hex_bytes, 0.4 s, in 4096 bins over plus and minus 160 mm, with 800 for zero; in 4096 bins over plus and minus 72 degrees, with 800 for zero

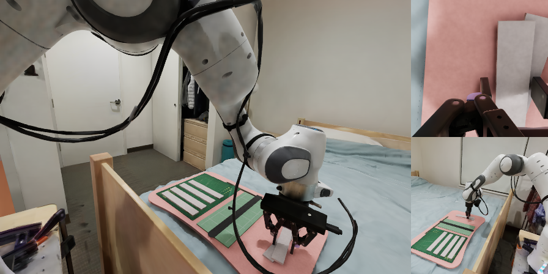R 252 417 424, 0 100 0, -82 0 57, 43. Camera 458, 2 26 97, 100 -7 0

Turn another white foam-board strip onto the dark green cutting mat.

8047FE804800800800806
